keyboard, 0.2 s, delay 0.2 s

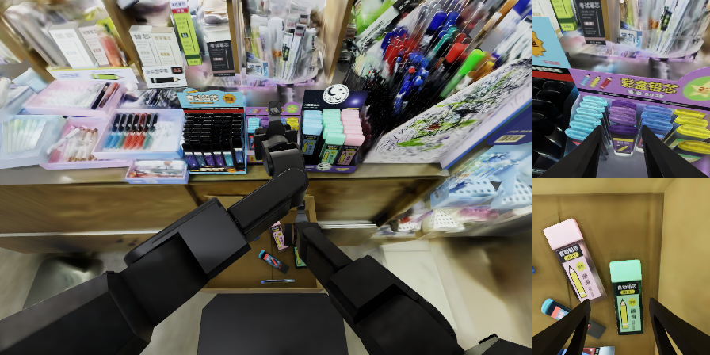R 107 792 232, -1 97 24, 100 1 0, 57. L 6 475 422, -19 39 90, 98 2 20, 39. Base. Camera 882, 0 86 50, 100 0 0

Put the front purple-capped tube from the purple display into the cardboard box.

L> d1 r3 w1
